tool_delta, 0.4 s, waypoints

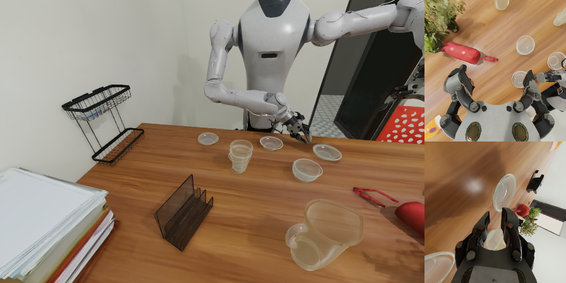R 454 502 680, 65 64 -41, 54 -77 -34, 25. L 577 263 459, -45 79 -42, -68 0 73, 113. Camera 565, -2 58 81, 100 4 0

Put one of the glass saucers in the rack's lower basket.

R501499546500500500499 L499499500500500500501
